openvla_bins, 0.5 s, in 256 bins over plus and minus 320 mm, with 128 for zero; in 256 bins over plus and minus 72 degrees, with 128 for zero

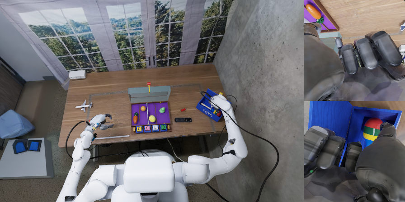R 536 64 1405, 67 53 52, 5 67 -74, 59, tips -51 -134 243, -49 -205 243, -15 -141 140, 8 -146 132, 23 -149 128. L -295 153 1247, 37 32 87, -34 -83 45, 39, tips -65 136 233, -64 183 232, -27 144 136, -6 144 133, 13 147 129. Camera 1353, 0 -51 -86

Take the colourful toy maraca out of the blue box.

128 128 128 128 128 128 159 128 128 128 128 128 128 128 128 128 128 128 128 128 128 128 128 128 129 128 128 128 116 128 128 128 128 128 128 128 128 128 128 128 128 128 128 128
